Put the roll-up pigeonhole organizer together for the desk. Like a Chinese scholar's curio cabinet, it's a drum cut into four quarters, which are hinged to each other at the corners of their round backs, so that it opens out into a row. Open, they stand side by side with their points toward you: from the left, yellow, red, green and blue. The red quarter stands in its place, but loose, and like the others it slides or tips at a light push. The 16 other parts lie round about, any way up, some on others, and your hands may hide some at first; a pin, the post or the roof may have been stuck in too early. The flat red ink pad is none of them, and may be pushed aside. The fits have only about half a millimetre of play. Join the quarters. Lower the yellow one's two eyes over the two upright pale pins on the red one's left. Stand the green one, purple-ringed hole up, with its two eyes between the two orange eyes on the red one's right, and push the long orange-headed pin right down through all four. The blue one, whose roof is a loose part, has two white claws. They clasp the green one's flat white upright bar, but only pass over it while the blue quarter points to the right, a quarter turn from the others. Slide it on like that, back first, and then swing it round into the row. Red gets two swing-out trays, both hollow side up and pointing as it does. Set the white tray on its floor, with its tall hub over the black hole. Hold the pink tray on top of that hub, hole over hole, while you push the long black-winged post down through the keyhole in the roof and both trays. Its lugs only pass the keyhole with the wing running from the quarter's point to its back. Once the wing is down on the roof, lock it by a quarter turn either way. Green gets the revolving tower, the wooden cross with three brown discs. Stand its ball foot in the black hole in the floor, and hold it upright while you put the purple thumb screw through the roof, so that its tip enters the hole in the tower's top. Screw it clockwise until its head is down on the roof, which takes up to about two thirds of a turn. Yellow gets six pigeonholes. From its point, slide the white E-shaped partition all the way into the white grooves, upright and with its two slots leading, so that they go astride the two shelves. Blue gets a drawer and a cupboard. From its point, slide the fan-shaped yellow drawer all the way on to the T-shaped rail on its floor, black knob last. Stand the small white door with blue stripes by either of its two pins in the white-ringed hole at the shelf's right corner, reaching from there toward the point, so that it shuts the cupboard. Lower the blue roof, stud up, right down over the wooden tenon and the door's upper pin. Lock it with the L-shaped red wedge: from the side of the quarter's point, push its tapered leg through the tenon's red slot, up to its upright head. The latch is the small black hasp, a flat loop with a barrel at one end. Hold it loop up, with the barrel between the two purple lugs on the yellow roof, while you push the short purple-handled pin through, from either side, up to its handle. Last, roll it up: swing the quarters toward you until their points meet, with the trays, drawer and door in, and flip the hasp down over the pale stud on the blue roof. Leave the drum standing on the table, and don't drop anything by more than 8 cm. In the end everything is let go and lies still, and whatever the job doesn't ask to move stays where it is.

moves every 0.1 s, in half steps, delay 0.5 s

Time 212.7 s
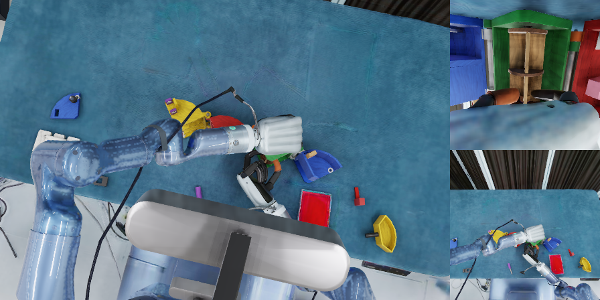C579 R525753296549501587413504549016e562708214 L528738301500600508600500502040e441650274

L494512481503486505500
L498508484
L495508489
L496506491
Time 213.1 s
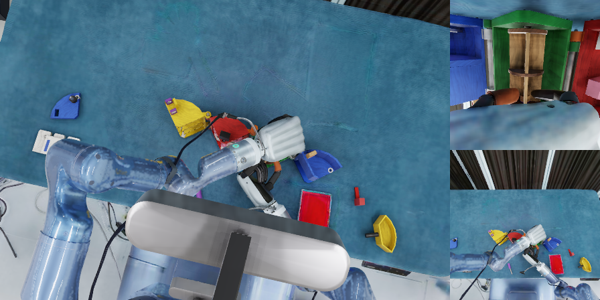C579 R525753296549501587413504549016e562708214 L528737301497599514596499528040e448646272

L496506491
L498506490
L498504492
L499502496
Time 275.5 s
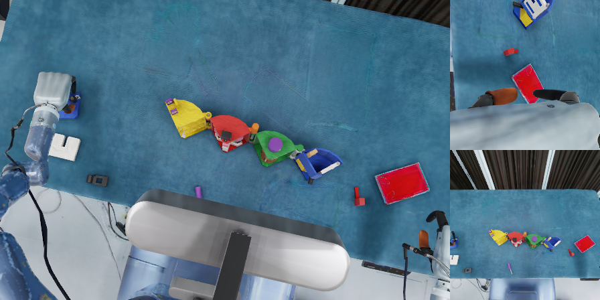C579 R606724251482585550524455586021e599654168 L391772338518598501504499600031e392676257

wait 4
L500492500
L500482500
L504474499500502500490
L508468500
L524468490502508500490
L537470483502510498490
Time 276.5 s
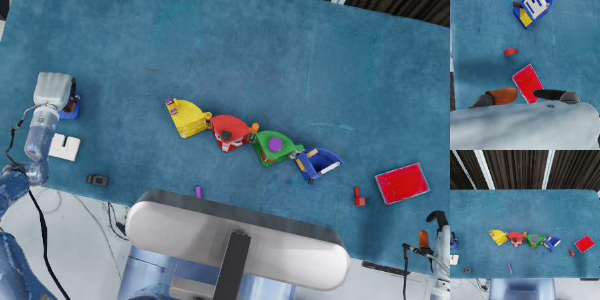C579 R606724251482585550524455586021e599654168 L391772337517598500504499600017e391675257

L565476463500518500490
L587478448500526500490
L605482437502530498490
L606484435502532498490
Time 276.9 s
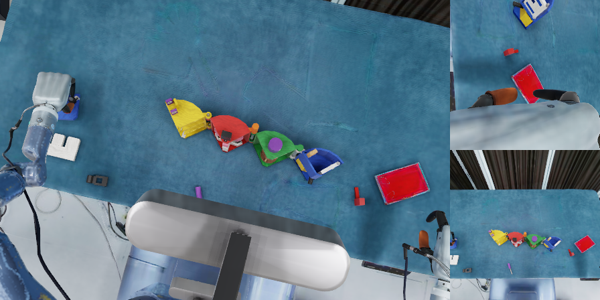C579 R606724251482585550524455586021e599654168 L393767336517599499507499600017e390670258

L612486432500532498490
L612486434500532498490
L614486433502532498490
L612490432502532498490
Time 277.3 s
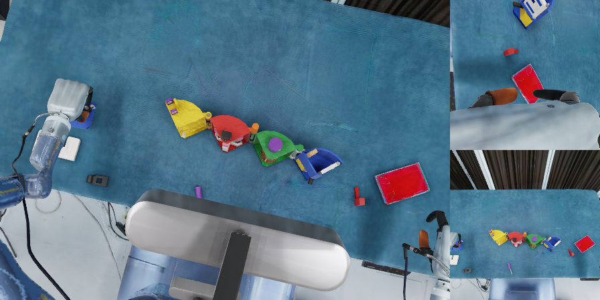C579 R606724251482585550524455586021e599654168 L407764327517599497520500598017e388665258

L617494428499532496490
L617496428500532498490
L617498428500532498490
L617500426497532497490
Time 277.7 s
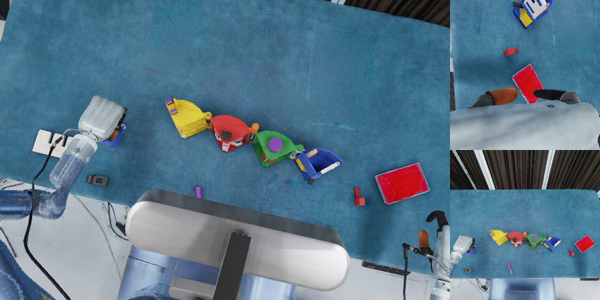C579 R606724251482585550524455586021e599654168 L431761312515599493545499589017e389664260

L617502426498532498490
L617504426500532498490
L618508424499532496490
L617508426498532498490
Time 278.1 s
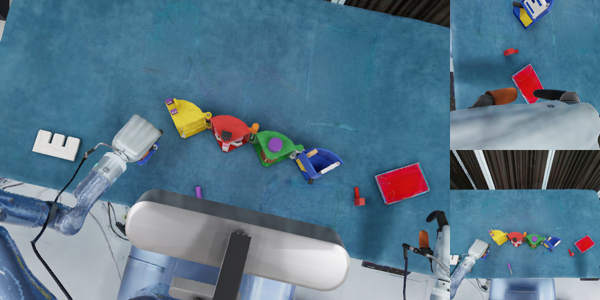C579 R606724251482585550524455586021e599654168 L451761300513599491562499579017e394666262

L617510426498532498490
L617510426500532498490
L607510431500530498490
L600508436498528498490
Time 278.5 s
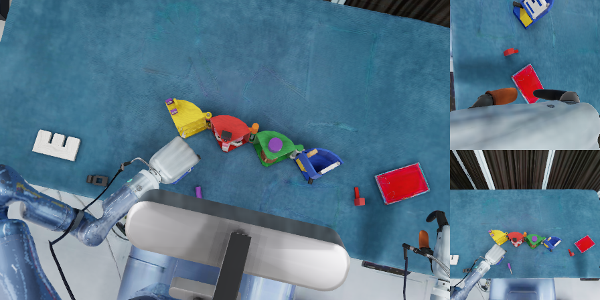C579 R606724251482585550524455586021e599654168 L476762284511599488580499560017e405672267

L581512451500522498490
L567514460500518498490
L545518471500512500490
L532518480500508500490
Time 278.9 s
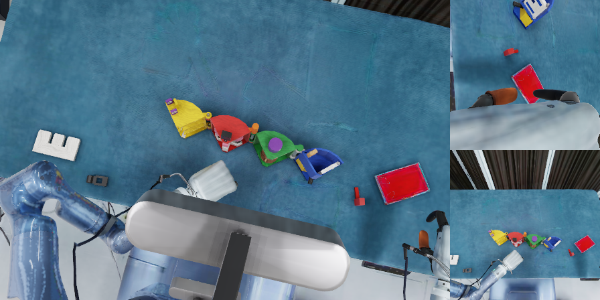C579 R606724251482585550524455586021e599654168 L496764272508599485590499544017e417676269

L516522490
L509522496
L502514500
L500506498
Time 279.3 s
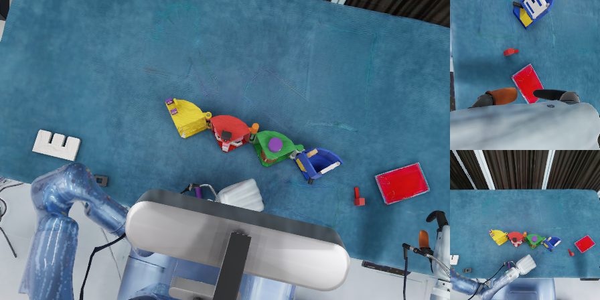C579 R606724251482585550524455586021e599654168 L510766262507598484595499530017e428680269

hold
hold
hold
hold
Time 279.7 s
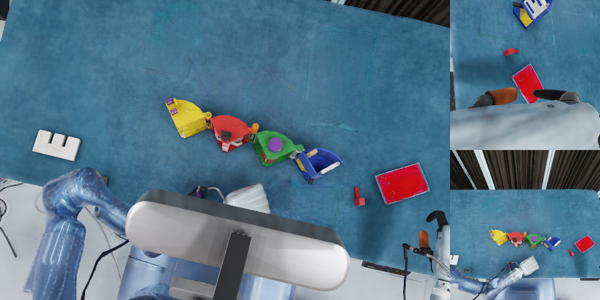C579 R606724251482585550524455586021e599654168 L514771260506598483596499528017e431683268

L502502500
L502506500502500498490
L502508500
L500510500
L500504500
hold
L500500500
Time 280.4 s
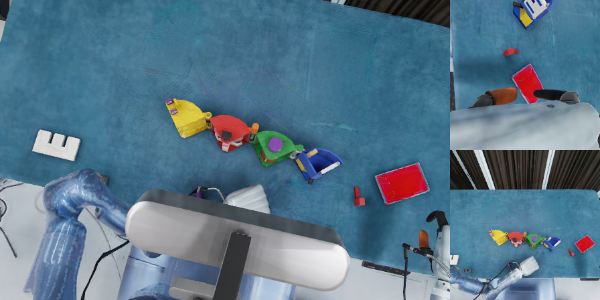C579 R606724251482585550524455586022e599654168 L514771260507598484596498528017e431684267

hold
hold
L498498500
hold
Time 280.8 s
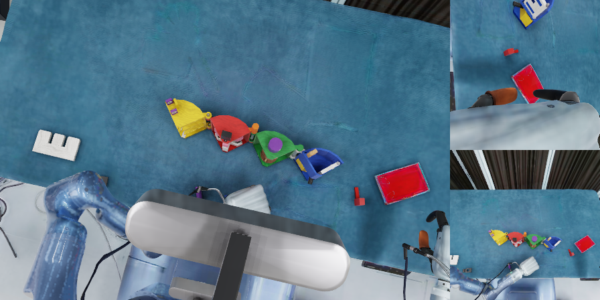C579 R606724251482585550524455586022e599654168 L514772260508598484596497528017e431685266

hold
L500498500500500500525
L500498500500500500525
L500498500500500498517
L500498502502500498506
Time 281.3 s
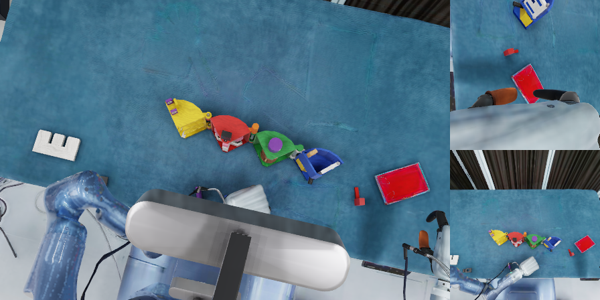C579 R606724251482585550524455586022e599654168 L514772260507598484596497528017e431685267

hold
hold
hold
hold
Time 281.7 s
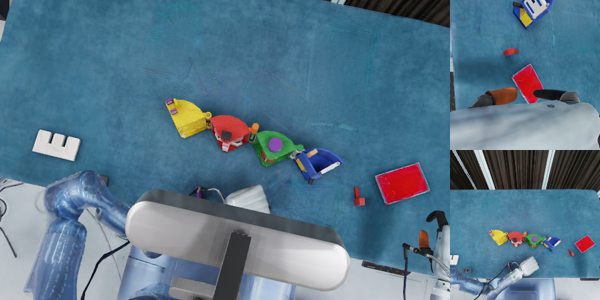C579 R606724251482585550524455586022e599654168 L514772260507598484596497528028e431685267

hold
hold
hold
R484508502498496502513 L500486500
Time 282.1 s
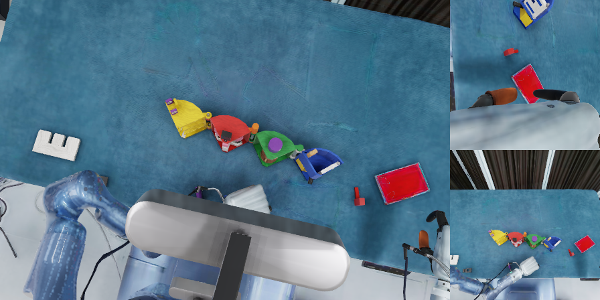C579 R606724251482585550524455586022e599654168 L514771261508598484596497528030e431684267

R466514504495492503513 L498472502
R434528507491486504508 L494460508
R414536509489482505500 L488458511500496500500
R396544511485478507500 L477458515502492498500
R388544513483478508500 L467456518501490496500
R384546514484476510500 L435456529502482491500
R386546513484476510500 L410456537502474489500
R388548513483476508500 L389458544504468489500
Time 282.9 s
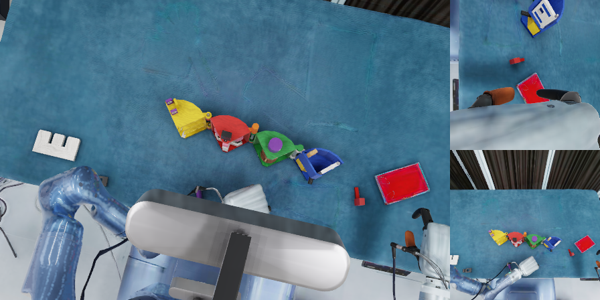C579 R597728252478587544519459589030e599656169 L513766261508598484596497528030e429681268

R386546513484478510500 L383458545503466487500
R386546513484478510500 L379460546503466487500
R386546511484478510500 L380458548505466487500
R386546511484476510500 L379458546505464487500
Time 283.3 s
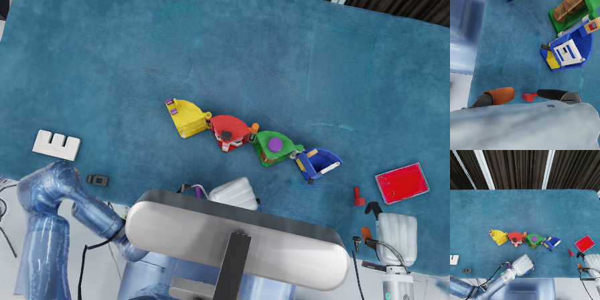C579 R575738255468590530506470595030e600660174 L504758264514598486593492537030e420677269

R384546514484476510500e486548575 L377460546505464487500
R394542514485478507500e480546576 L379460546505464487500
R400540510485480507500 L378458548506464488500
R418534508487484505500 L377458546506464488500
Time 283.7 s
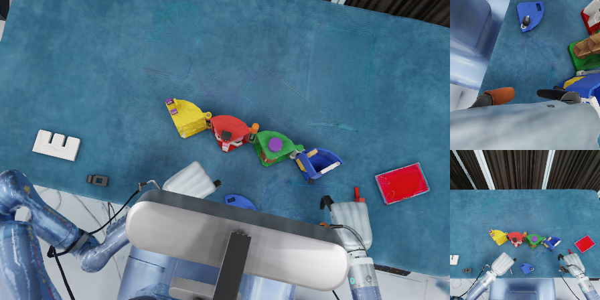C579 R552747257460590514491481598030e600668182 L481750273526596492580483557030e401675263

R430528510491488504500 L377460546506464490500
R450520507493492504500 L377460546506464490500
R462514504495492503500 L377458546506466488500
R482506504 L375458547506466488500
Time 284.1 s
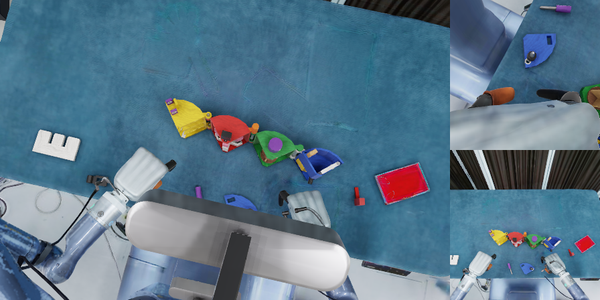C579 R531756260454589497477491597030e597678194 L458741281538593502561473575030e386670254

R492502502 L377458546506466490500
L383458545506466490500
L388460542506468490500
L408466535505474493500
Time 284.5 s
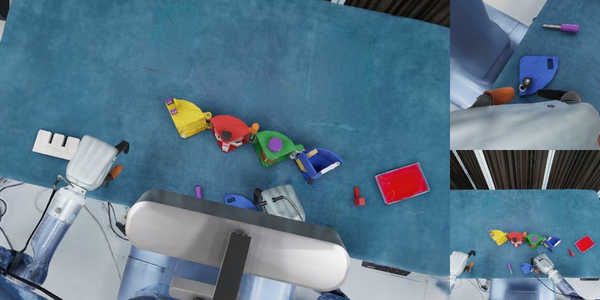C579 R517762261452587487468497595030e593683203 L431732291546587516534466588030e377661245

L421470530503480497500
L444478523502486498500
L456484516502490498500
L479492509
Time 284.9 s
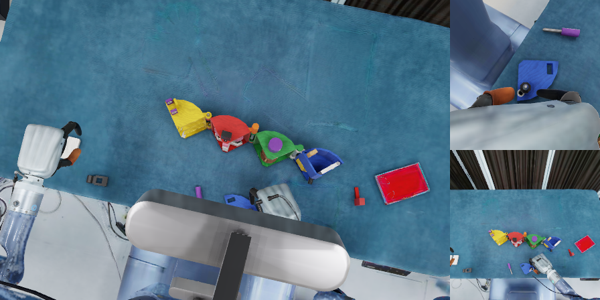C579 R516762261452586486468497595030e592684205 L411726299549583528512462592030e373655240

L491496504
hold
hold
hold
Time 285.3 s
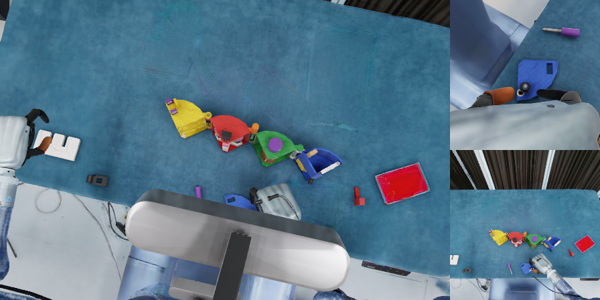C579 R516762261452587486468497595030e592684205 L397721304548580535499460592030e372650238

R498516498
R493528497
R492522494
R492520494
R495522497
R495520495
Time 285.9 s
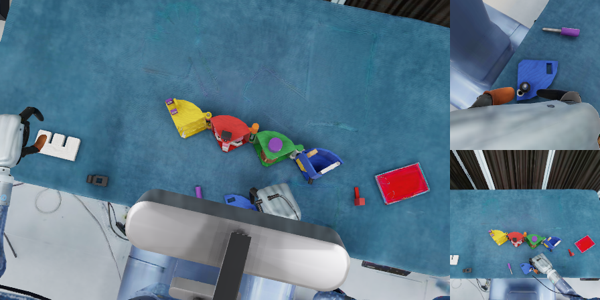C579 R516762261452587486468497595030e592684205 L395720304548580536497460592030e372650238

R495516495
R495514495
R495514495
R495514495
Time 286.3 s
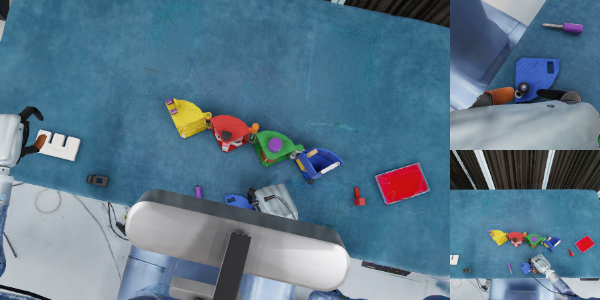C579 R515767261452587487468497595030e590688204 L395720305548580536497460592030e372649238

R497514495
R497510495
R499504496
R499502496
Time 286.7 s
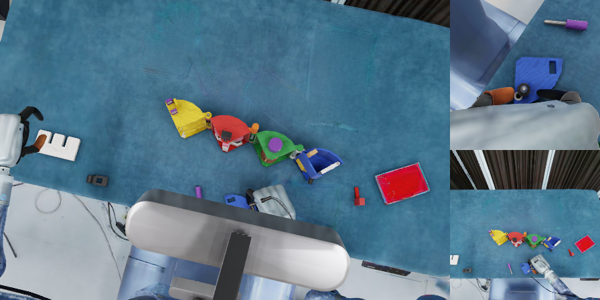C579 R514770261452587487468497595030e589690204 L395720305548580536497460592030e372649238

hold
hold
hold
hold
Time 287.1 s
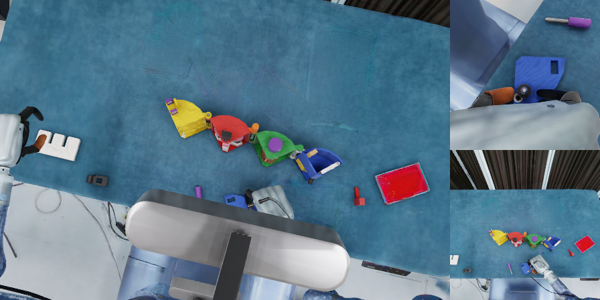C579 R514772261452587487468497595030e588692204 L395720305548580536497460592030e372649238

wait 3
R500500500500500500466
R500500500500500500466
R500500500500500500487
R500500500500500500487
R500500500500500500487
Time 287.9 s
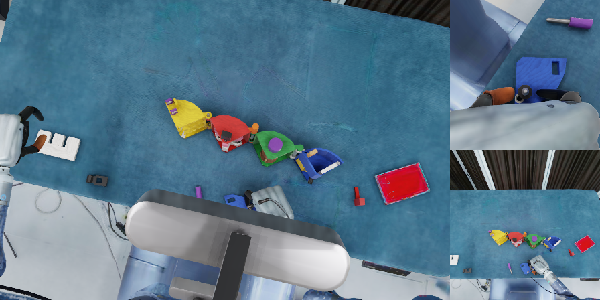C579 R514772261452587486468497595030e588692204 L395720305548580536497460592030e372649238

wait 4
R500488500
R500478502
R512462509
R522452516500498500490
R545434529500494500490
R564420539502492500490
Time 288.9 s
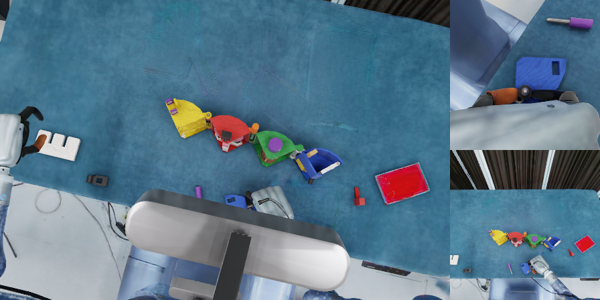C579 R513772260452587486467497594017e588691204 L395720305548580536497460592030e372649238

R581412551503490497490
R586412552502486498490
R590412555503484495490
R594416553504484491490
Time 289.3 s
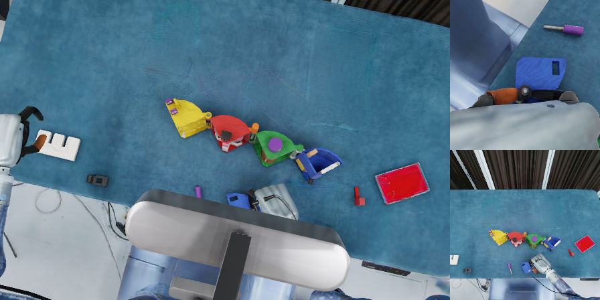C579 R516764262451586485466498594017e592683205 L395720305548580536497460592030e372649238

R593420551506482490490
R590420553508480490490
R580432547506482492490
R569442544505484495490
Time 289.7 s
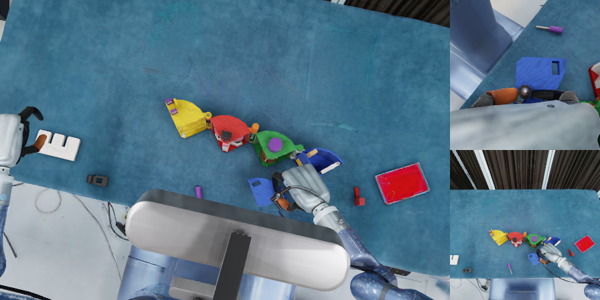C579 R531746271448584481462497592017e598662205 L395720305548580536497460592030e372649238

R557466532503486495490
R545482529503488497490
R526514517502492500490
R512536509500494500490
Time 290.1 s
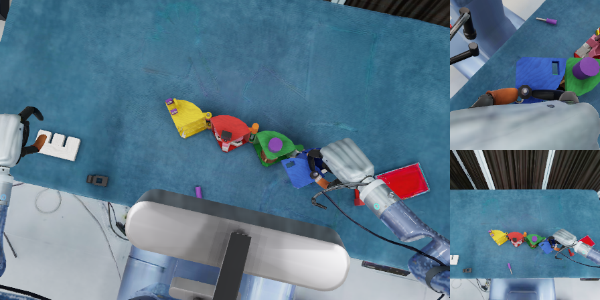C579 R550730282451585478455497589017e596643210 L395720305548580536497460592030e372649238

R500542502
R500540500
R496522499
R498508498
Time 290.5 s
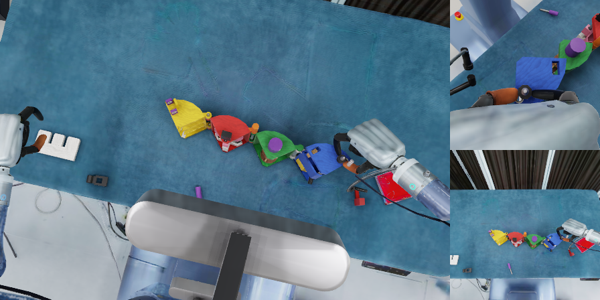C579 R563724289455586476449497586017e593641216 L395720305548580536497460592030e372649238

hold
hold
hold
hold
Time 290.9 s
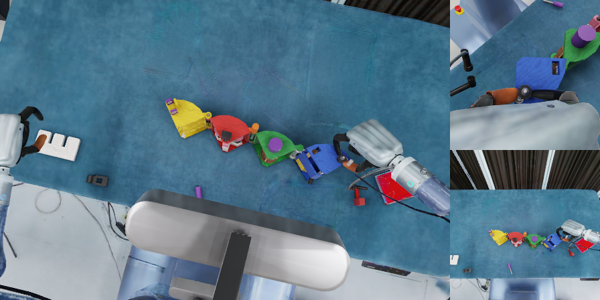C579 R564732290455586475447497585017e592648219 L395720305548580536497460592030e372649238

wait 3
R498504502
R498510502502502498490
R500508502
R500506502
R502508502
R500508500
R500508500
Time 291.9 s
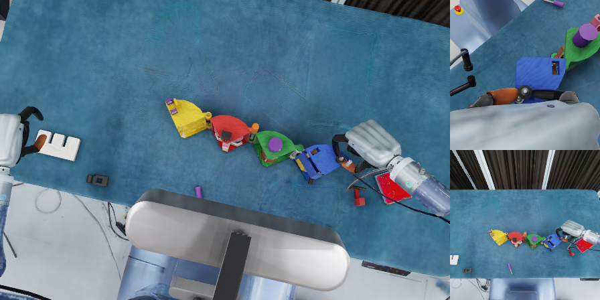C579 R563733290455586475447497585017e592649219 L395720305548580536497460592030e372649238

R500512502
R500510500
R500508500
R502510500
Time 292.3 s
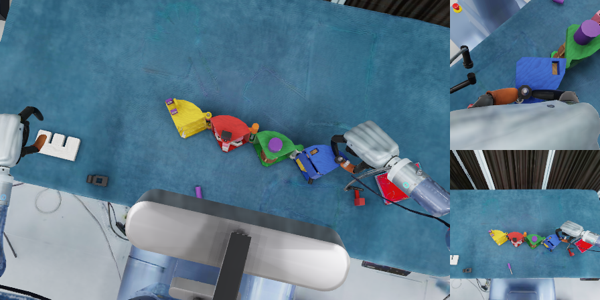C579 R563735290456586476447497585017e593650219 L395720305548580536497460592030e372649238

R500510500
R500510500
R502512500
R502508500
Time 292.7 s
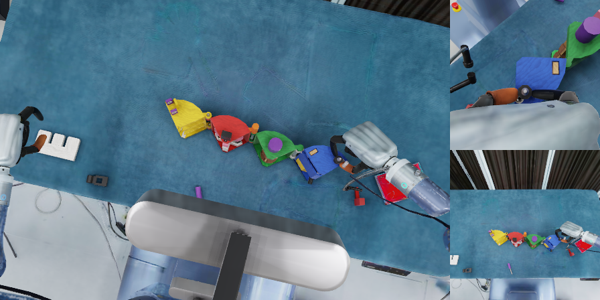C579 R563736290456586476447497585017e593652219 L395720305548580536497460592030e372649238

hold
hold
hold
hold
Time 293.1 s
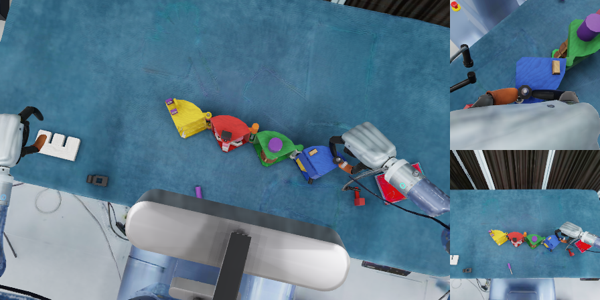C579 R563738290456586476447497585017e592653219 L395720305548580536497460592031e372649238

R500502500
R500504500
R500506500
R500508500
R500508500
R500508498
R500506498
R500506500
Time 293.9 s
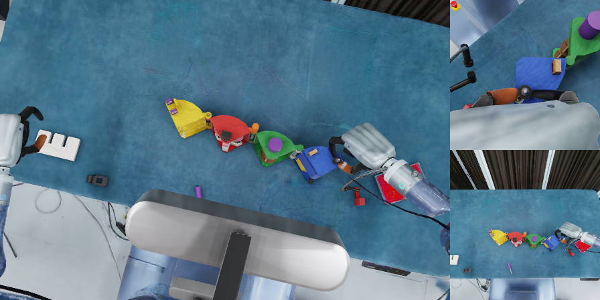C579 R563739290456586476447497585017e592655220 L395720305548580536497460592031e372649238

R500508500
R500508498
R500504498
hold
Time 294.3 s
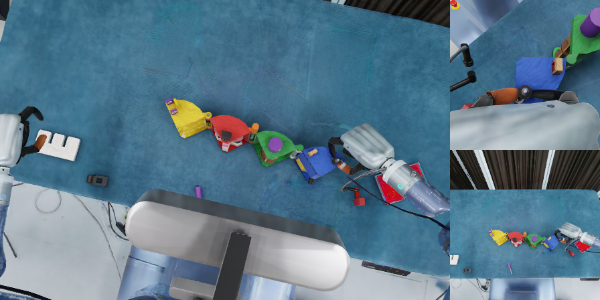C579 R563741290456586476447497585017e592656220 L395720305548580536497460592031e372649238

hold
hold
hold
hold
